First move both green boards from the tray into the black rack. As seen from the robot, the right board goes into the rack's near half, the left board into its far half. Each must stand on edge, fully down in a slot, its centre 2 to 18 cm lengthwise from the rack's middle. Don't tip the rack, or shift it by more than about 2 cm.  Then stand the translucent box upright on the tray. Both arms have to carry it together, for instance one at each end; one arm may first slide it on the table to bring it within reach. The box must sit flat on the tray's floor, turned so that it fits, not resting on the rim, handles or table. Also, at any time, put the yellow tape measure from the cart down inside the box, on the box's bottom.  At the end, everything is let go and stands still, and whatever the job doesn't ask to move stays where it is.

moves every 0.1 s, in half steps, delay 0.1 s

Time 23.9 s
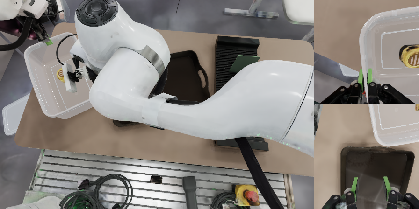C569 R461649321486599507466488593048e570576250 L389669384501600500546499411010e399569269

R371500466505486505500
R375502469505488505500e407564495
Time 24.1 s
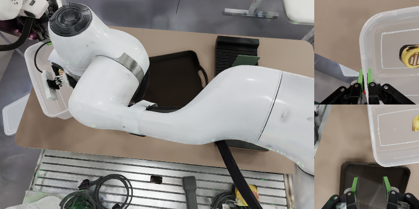C569 R448649316483598508461486591048e563581251 L389669384501600500546499411010e399569269

R386506472502490504500e408568487
R428520487500494502500
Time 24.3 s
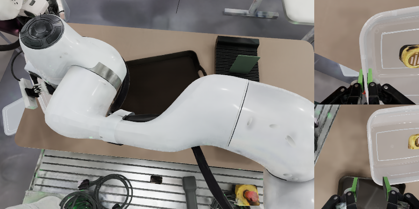C569 R435650313481598509458484589048e554587251 L389669384501600500546499411010e399569269

R462536501
R493528511
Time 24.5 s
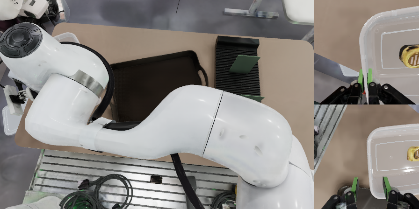C569 R428653311481598508457484589048e547593250 L389669384500600500546500411010e399569269

R496506502
R498492496
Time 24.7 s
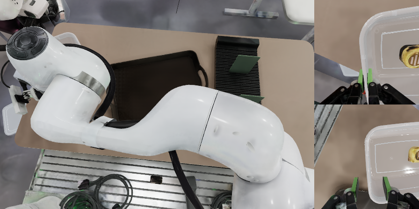C569 R428655312480598508457484589048e547594251 L389669384500600500546500411010e399569269

hold
hold
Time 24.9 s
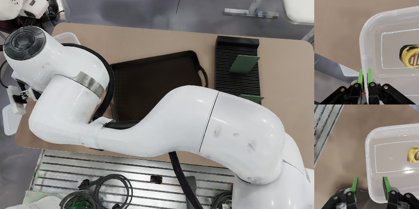C569 R427654312480598509457483589048e547594250 L389669384500600500546500411010e399569269

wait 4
R500516500500498500500
R500532502
